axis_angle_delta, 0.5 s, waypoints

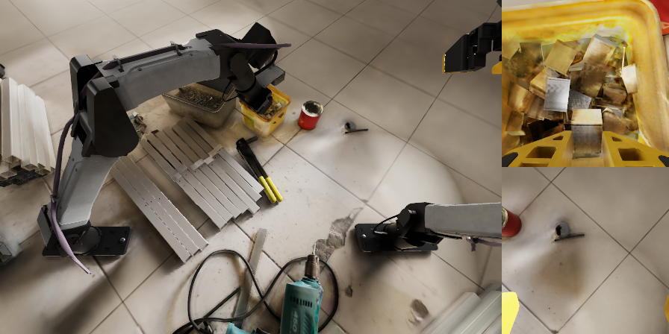R 267 -448 317, 49 -2 -87, -3 -100 1, 94. L 380 -53 108, 31 -38 -87, -76 -65 1, 18. Camera -77 -4 552, 47 -2 -88, -1 -100 2

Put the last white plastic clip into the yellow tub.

right position: 0.0 0.0 0.0
left position: 1.6 -1.1 0.2; rotation: -0.56 -0.83 0.00 2.7; gripper: 1.3
